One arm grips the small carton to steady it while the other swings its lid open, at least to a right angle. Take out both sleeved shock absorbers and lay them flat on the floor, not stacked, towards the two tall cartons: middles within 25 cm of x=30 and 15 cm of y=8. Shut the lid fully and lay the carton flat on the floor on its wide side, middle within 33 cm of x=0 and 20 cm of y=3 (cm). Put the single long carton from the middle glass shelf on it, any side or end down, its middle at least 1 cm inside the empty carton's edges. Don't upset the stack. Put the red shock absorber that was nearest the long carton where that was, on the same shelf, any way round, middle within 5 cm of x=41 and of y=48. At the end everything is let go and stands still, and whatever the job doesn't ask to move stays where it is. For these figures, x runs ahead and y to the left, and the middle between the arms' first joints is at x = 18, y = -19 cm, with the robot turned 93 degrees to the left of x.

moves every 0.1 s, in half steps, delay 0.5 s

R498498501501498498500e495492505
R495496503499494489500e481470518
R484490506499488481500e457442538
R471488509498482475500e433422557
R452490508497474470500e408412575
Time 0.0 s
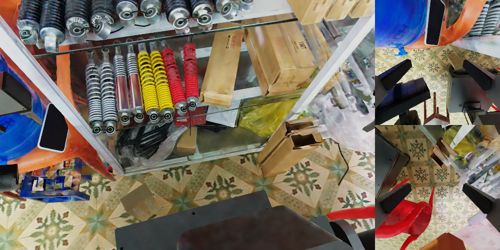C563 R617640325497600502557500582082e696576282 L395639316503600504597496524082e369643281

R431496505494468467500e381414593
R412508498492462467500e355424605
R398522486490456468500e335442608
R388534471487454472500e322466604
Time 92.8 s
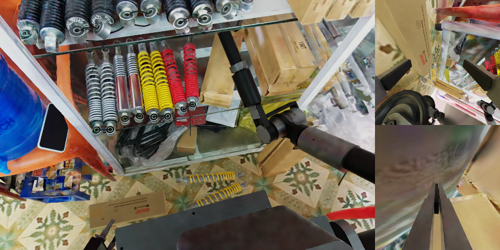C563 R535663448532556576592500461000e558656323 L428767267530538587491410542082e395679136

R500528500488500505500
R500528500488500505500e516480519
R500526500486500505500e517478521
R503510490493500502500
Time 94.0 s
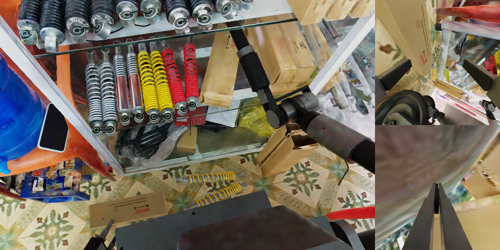C563 R536671450528570566592501460000e563649331 L428767267530538587491410542082e395679136

R491504473
R491502471e513514499
R492504469501500498500e516514500
R494500474
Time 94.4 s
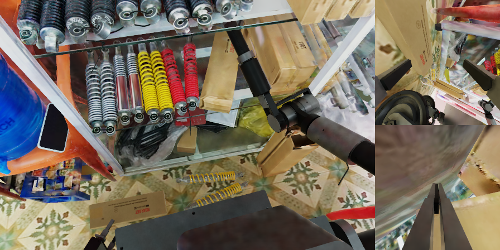C563 R535670444528569567592501461000e565653330 L428767267530538587491410542082e395679136

R493504471
R493504471
R493502473
R491504473e512510501
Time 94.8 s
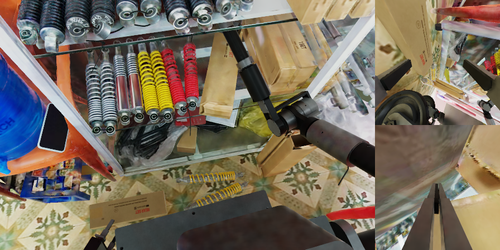C563 R533670439527569567592501461000e566656328 L428767267530538587491410542082e395679136

R491504471e514508502
R493502471
R493502471
R493504473
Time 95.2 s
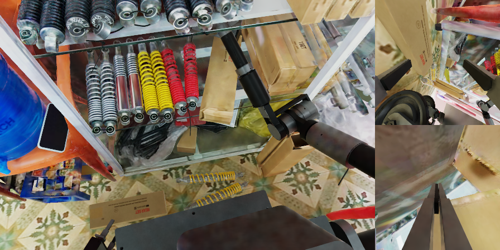C563 R532669433528568567592501460000e567659327 L428767267530538587491410542082e395679136

R495492488507500498500
R499480502516500494500e519504507
R499488502510500494500e520498511
R503484505510500494500
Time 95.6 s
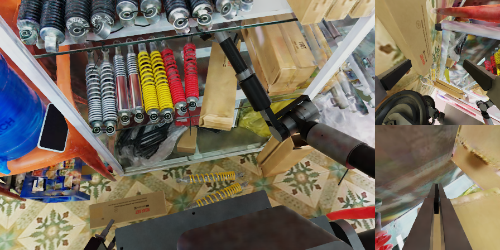C563 R530669428528568567592501460000e569661326 L428767267530538587491410542082e395679136

R502476507516500494500
R501484504512500495500
R500484494507500496540
R501478488511500497540
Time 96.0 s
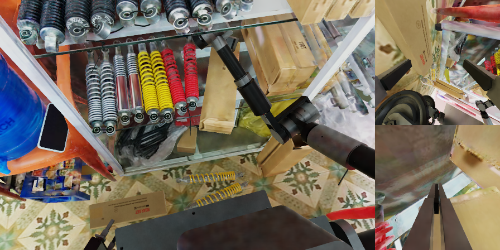C563 R529669425530564571592501460000e570663326 L428767267530538587491410542082e395679136

R499474487514500495540
R502478486512500493540e515502506
R499480487510500494528e515500506
R502488494507500498507
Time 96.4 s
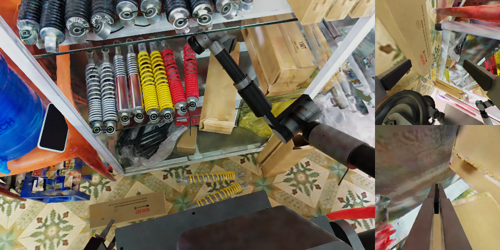C563 R529665425532557575592500461010e572663326 L428767267530538587491410542082e395679136

hold
hold
hold
hold
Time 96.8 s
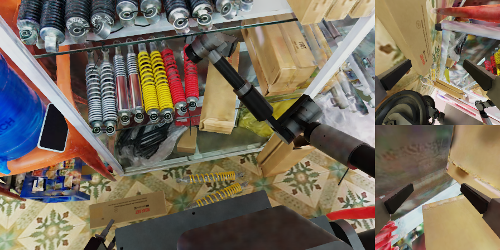C563 R530661423535549580592500460078e573665326 L428767267530538587491410542082e395679136

R495500503501496498500e502500501
R480500507499486496500e508504502
R460500510500472492500e516508502
R439498511503460488500e526514503
R422500504506450483500e534516503
R405500494509440480500e541520500
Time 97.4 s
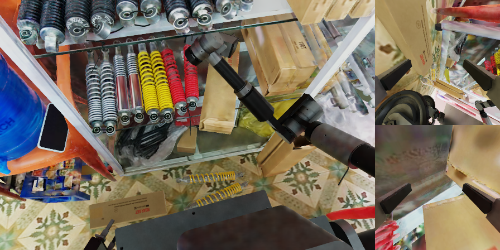C563 R529659422534547581592501461082e575665327 L428767267530538587491410542082e395679136

R389500475512434478500e546522500
R378498452516428477500e552522499
R371496425523422477500e556524498
R374498397526422480500e561524497
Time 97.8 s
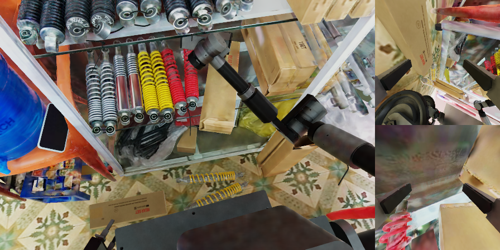C563 R518658424517544588599494484082e579667327 L428767267530538587491410542082e395679136

R381498370529422483500e561522495
R394494344532424488500e562520493
R416490325533428494500e562518491
R437484314533432498500e562516491
